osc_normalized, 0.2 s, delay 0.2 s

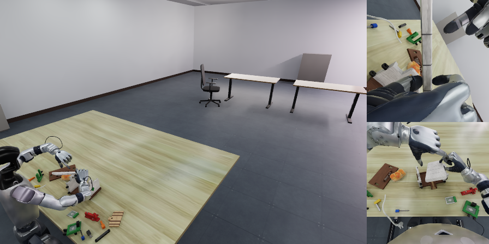R 313 -30 222, -8 97 -23, 51 23 83, 11, tips -6 82 131, -3 107 130, -11 81 86, -26 81 86, -39 85 77. L 286 12 279, 1 -22 -97, 6 -97 22, 80, tips -7 50 137, -8 151 129, 12 82 88, 27 82 88, 40 86 79. Camera -206 -1270 1109, 76 50 -41, 55 -84 0

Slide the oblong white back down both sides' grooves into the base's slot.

[0.000, 0.000, 0.000, 0.000, 0.000, 0.000, 1.00, 0.000, 0.000, 0.000, 0.000, 0.000, 0.000, 0.000, 0.000, 0.000, 0.000, 0.000, 0.000, 0.000, 0.000, 0.000, -0.013, 0.131, -0.040, -0.097, -0.040, 0.192, 0.07, 0.038, 0.118, -0.004, 0.047, -0.146, 0.037, 0.000, 0.000, 0.000, 0.000, 0.000, 0.000, 0.000, 0.000, 0.000]
